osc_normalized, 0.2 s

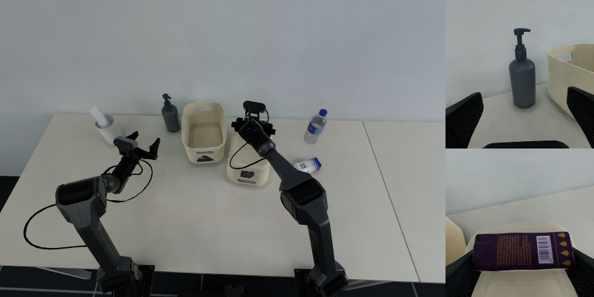R 545 -112 177, 68 -14 -72, -22 -98 -1, 86. L 492 315 160, 94 -31 -12, -31 -95 -1, 92. Camera -81 -6 952, 56 2 -83, 2 -100 -1

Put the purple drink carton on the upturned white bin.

[-0.002, 0.000, -0.037, 0.001, 0.003, -0.001, 0.12, 0.000, 0.000, 0.000, 0.000, 0.000, 0.000, -0.75]
